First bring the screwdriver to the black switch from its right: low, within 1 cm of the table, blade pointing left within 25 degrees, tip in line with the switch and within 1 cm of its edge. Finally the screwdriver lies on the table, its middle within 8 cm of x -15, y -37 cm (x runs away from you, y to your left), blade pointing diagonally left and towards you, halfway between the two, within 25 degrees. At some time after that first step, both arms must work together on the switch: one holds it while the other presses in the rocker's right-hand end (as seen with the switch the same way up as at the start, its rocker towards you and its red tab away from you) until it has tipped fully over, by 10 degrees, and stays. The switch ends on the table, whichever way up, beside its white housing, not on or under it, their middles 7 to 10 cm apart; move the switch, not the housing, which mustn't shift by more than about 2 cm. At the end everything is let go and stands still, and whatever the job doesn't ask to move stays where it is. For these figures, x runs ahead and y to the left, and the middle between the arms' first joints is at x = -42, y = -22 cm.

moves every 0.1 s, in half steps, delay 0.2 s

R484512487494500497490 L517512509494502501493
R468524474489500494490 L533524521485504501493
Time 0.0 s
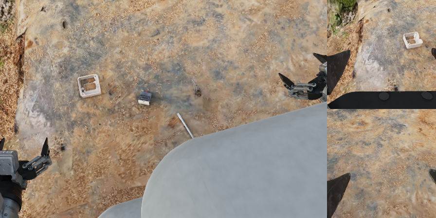C578 R579742332459558570586499551102e640649209 L415742284498557582600500503102e442658146

R448530464483498491482 L551528532481506503487
R444534461481498490487 L554530537479506502490
R440532462481498490491 L558530540479508502493
R440532462480498490487 L555530541479508502490
R438530462480498490489 L558530540479508502492
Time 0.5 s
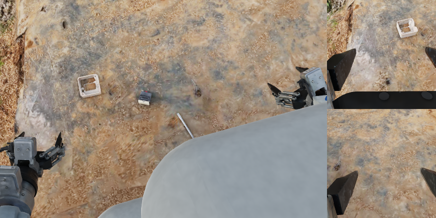C578 R571750324465570562586498551083e639652210 L424751289499570571600502499089e438664152

R440530464481498490492 L558530540479508502494
R440532462481500490487 L556530539479508502491e451542574
R440532462481500490489e483548533 L555532541479508502492e357494611
R438532462481498492492e484548542 L554536537477508504494
R440534462481496490487 L551540530474512507490
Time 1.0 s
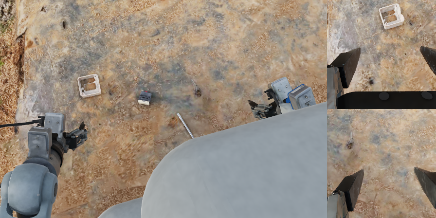C578 R559760313473584547586499551067e635663215 L438759297502583556600502494077e429674168

R440536462480498490489 L555538531475512505492e396480669
R442536460480496488492e521526647 L548536536477512506494
R448536466482494486491 L545534539478510506494
R444536463482496488493 L545536539478510506495
R446538463482496488495e464540603 L545536539478510506500
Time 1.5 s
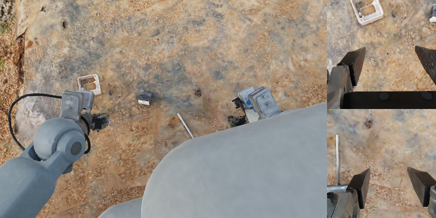C578 R545770302483594529586500551050e634673239 L453770305503594534599501487065e401669210

R446538463482496488500e453542597 L541536539478508508500
R448538466482496488500 L540536538478508508500
R451534468482498488500 L536532535480508506500e528472642
R467522481489498492500e460522551 L513522527489506506500e520472598
R476518489493498495500 L505518525491504506500
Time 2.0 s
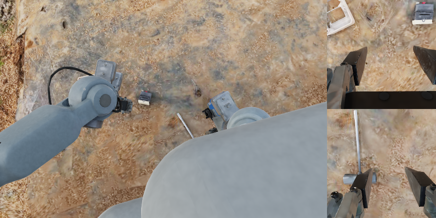C578 R533779292492599513585500552046e625682258 L466778311503599515598500481062e402668242

R478520486491500494500 L515520517489504504500
R475520481491500494500e467514536 L523516519491504502500e530484567
R480516486493500495500e475504546 L511514514491502502500e524478557
R487512493 L506512513493502503500
R487510493496498497500 L506510513
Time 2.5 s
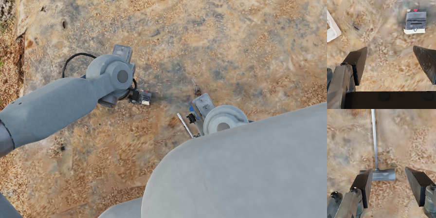C578 R527784287498600504585500552046e615687268 L471783316501600505597500477062e409663261

R489510492e485496536 L509508508496502501500e517480538
R489508494496500497500e485492548 L509508506494502501500e518472546
R493508497 L504506513
R493508497496500497500 L502508511497500504500
R495504495e489496524 L504506503e514486525
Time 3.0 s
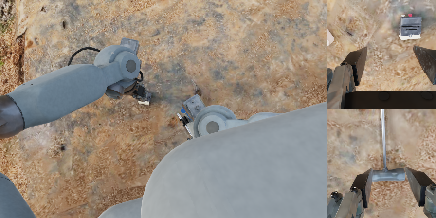C578 R524786285499600501585500553046e612687275 L473785318500600501597500476062e413660270

Re495492524 Le506484520
R503502505 L493500505
R502502500
hold
hold
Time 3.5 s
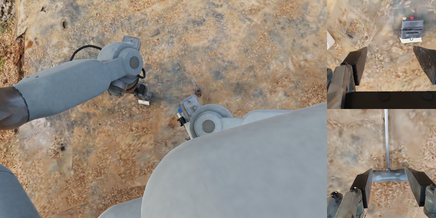C578 R523786285500600499585500553046e610687279 L474785319499600500597501476062e415658273

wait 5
R500512502500500500490
R500524502500502500490
R500532500500502500484e488494528
R498528498500500500489e487490538
R502524502500498498493
R500518502
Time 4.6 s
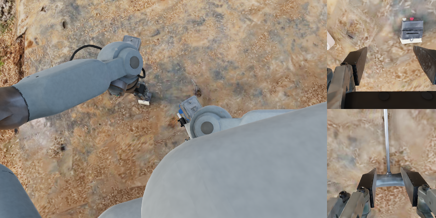C578 R523792285500600499586500552029e609686281 L474785319499600500597501476062e415658273

R496512497
R496510499e490490529
R496512499e489488535
R499514504
R498514500
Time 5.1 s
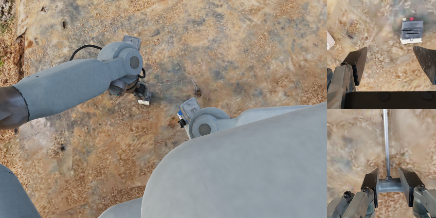C578 R523795285501600499586500552028e607685285 L474785319499600500597501476062e415658273

R496508497500500500473
R496502499500500502473e496496509
R496500497500500502482e496496509
hold
hold
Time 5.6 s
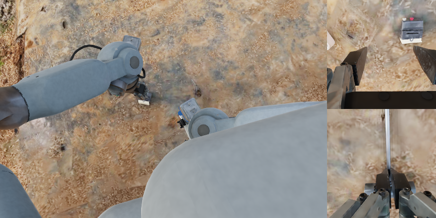C578 R523797285500600499586500552005e606684288 L474785319499600500597501476062e415658273

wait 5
R499484504500494500497
R498470508500486500497
R493468525500474500497
R492476539500466500497e488462565
R494486554502464500497e479454575
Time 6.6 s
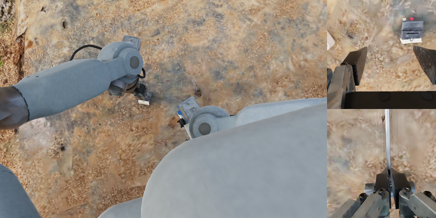C578 R523794286501600499582500558005e606682291 L474785319499600500597501476062e415658273

R499494561502462500496
R501500559502462500497
R499500557502464498496
R499498557502464498496e445424593
R498496563502462498496e435416593
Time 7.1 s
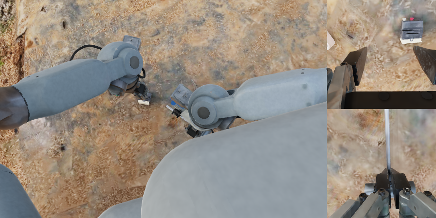C578 R522791297500600499559501581005e601672305 L474785319499600500597501476062e415658273

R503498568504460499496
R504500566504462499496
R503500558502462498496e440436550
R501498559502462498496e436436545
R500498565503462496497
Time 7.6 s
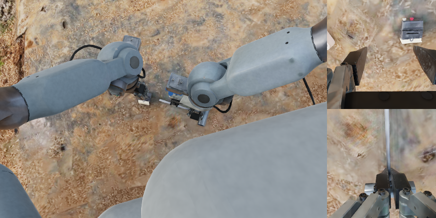C578 R521791310499600499529501596005e589656322 L474785319499600500597501476062e415658273

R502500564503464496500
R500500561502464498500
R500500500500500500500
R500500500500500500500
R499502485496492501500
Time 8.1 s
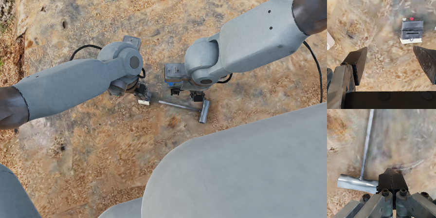C578 R520791322500600500500500600000e577645329 L474785319499600500597501476062e415658273

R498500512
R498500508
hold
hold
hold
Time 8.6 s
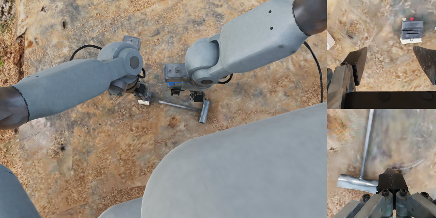C578 R520791321500600499499501600000e577645329 L474785319499600500597501476062e415658273

R500500492500506500516
R501500484500514500516
R503500464500526500524e505506497
R504500456500532500515e503508496
R502500468498518498508
R501508476498512500500
R502514480500512500500e479500502
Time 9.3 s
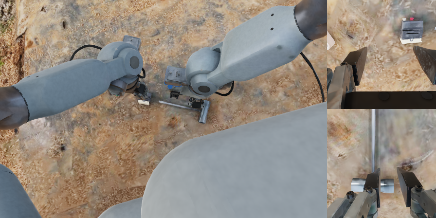C578 R520791316500600501517499599025e578647329 L474785319499600500597501476062e415658273

R505516476500512500500e471496505
R504510489
R503510496
R501512496
R503516496e469494504
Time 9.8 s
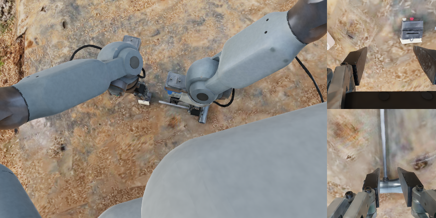C578 R521794312500600501524499597025e575647329 L474785319499600500597501476062e415658273

R502518498e465492503
R503512505
R503506505500502498475
R500502500500502500475
R498500498500500500484
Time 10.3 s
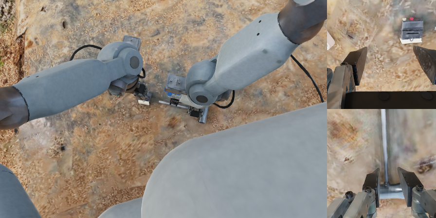C578 R521797312501600501524499597021e570647329 L474785319499600500597501476062e415658273

hold
hold
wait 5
R500490502498494500496
R498480508498486500496
R496480530500474500496
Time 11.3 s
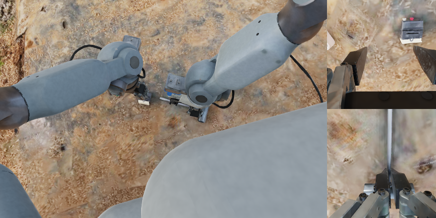C578 R521797312501600500524500597005e569647329 L474785319499600500597501476062e415658273

R494488544502466500496
R496496554502464500496
R498500555502466500496
R500500541502480498496
R499500535502482498496
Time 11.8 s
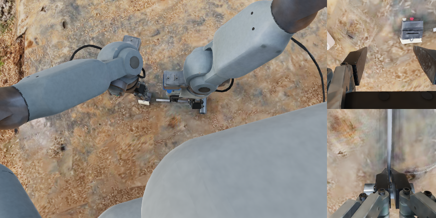C578 R519794318500600499498501600005e564641331 L474785319499600500597501476062e415658273

R496502530502478500496
R495502536502480500496
R496500530502486500496
R494502523502492500496
R491504517e505510497
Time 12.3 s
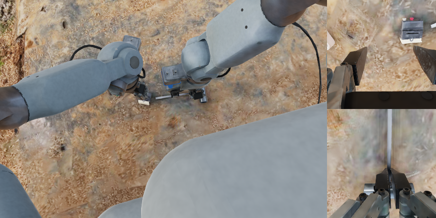C578 R518795324501600499480501598005e559638331 L474785319499600500597501476062e415658273

R487508514502496500496e507516497
R488508510
R495506507500498500496
R497502507
R499500506
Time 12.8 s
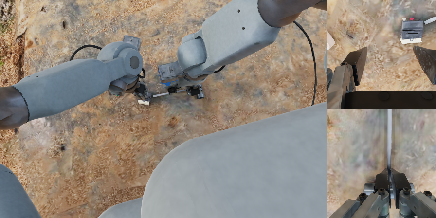C578 R516796327500600500476500597005e558640331 L474785319499600500597501476062e415658273

R499500504
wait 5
R514492503500496500496 L504500499
R527484505500492500496 L508500500
R539482499500480500496 L518502501e515482527
R542484494500470500496e525478509 L524504503e523476537
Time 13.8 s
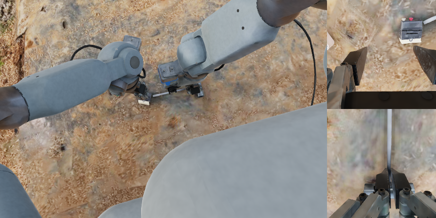C578 R517795328500600500472500596005e559639331 L475785319499600500597501476062e416658275

R540490481498466498496e523484506 L527506507
R537494477498466500496 L529510508500498500500
R530496471498466500496 L527518505500498500495
R538498471500466498496 L520526502500498500495e534496527
R534498470500464500496e522496502 L510528500500498500495e531490528
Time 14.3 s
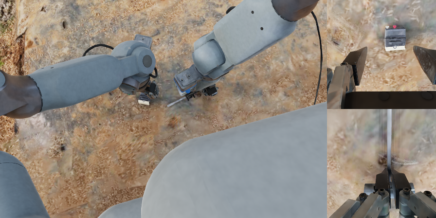C578 R525793325500600500448500585005e562635332 L482787320500600500597500477061e421656280

R534498470498464500496e530500502 L495526503
R534498470498468500496 L491522502
R530500469498470500496 L496520499
R522498480500480500496 L499514496
R514504489500486500496e525508499 L498512498e513492515
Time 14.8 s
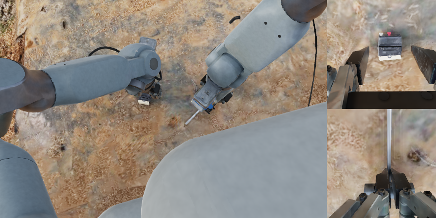C578 R533793319500600501424500565005e564633333 L484793321500600500598500478056e427656284

R512508488500486500496e531516498 L500510498e515488517
R515510487498492500496 L496506501
R510508488498492500496 L493506503
R507510493 L498508502
R505514495e521520496 L500508500
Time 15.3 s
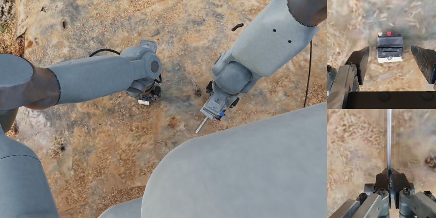C578 R537794316500600500416500554005e567635333 L484795320500600500598500478056e429656285

R502516498e525524495 L501510496
R502512498 L501508496e511496508
R500504500502502500522 L499506496500502502464e509494508
R500500502502502500522 L496500501500502502464
R500500498500500500518 L495500503500500500474
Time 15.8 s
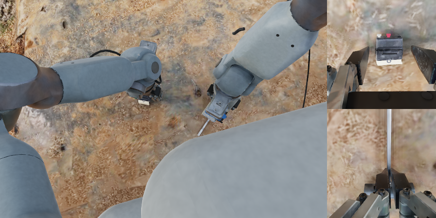C578 R538797315500600500415500552006e570638332 L484797320500600500598500478052e430656286

R501500496500500500506 L498500502500500500488
L498500500500500500488
L498500500500500500488
hold
hold
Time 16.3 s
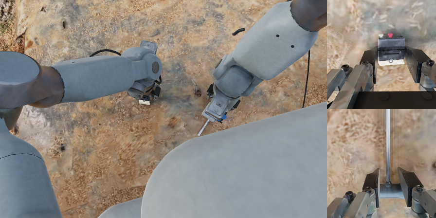C578 R538797315500600501415500552025e570637332 L484797320500600500597500477034e430656286

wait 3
R500478500498502502500 L500492500500492500490
R500456502 L500482500500486500490
R482446507494514511500 L502478502500474500490
R464450505490522520500e571470499 L501476504500466500490
R453470509489526524500e571494493 L497480504502464500490
R441486509489526524500 L496482501500464498490
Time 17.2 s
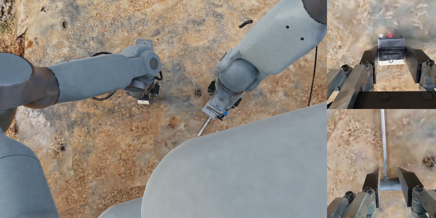C578 R536789315495600497419497558025e575633333 L483794320499600499600501491034e428655285

R437496510489528524500 L492488498500462498490
R440500513490528522500 L487490504500462500490e477520471
R442502513490526522493 L485494501500462500490e479524470
R440502513490526522493 L487498502500462498490
R442504513490528522489 L484500501500462498490
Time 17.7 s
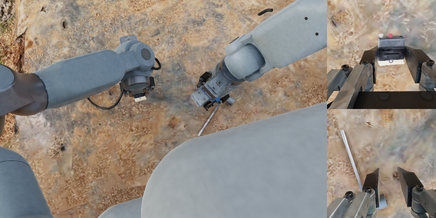C578 R522786316473596491436489576025e587635330 L479790321499600500597501524034e423657280

R441502511490526522493e530544479 L481500503500462498490
R443502509490526522491e529546477 L481500503500462500490
R441502511489528524494 L484502501498462500490e488532465
R441502511489528524494 L484502501498462500490e489538459
R445504512488526522500 L482504501500460498490
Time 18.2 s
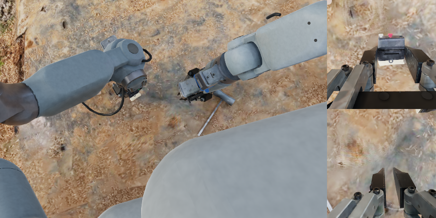C578 R507786319452587491458486590011e593645326 L475789322500600500584500555034e419660275

R445504512488526522494 L483502503500462498490
R442504513490526522500 L481500503500462500490
R439502509490526522500 L481500503500462500490e497534461
R439504509490526522500e498556467 L479502502498462500490e500540455
R441506509490526522500e497558465 L484504497498460498490
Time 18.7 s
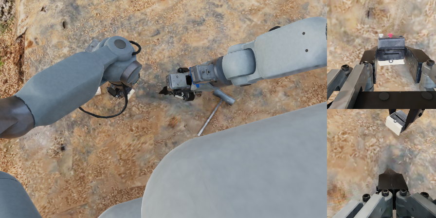C578 R492786321433574496483490598000e594656321 L470789323500600500561500579034e416666268

R449508511490524520500 L485502501500464498490
R466506508493516515500 L490502500500476500490
R472506509496510509500 L494502501500484500490e506524477
R474508509497508506500 L494502501500486500490e509528473
R472504509497506506500 L499502496498486498490
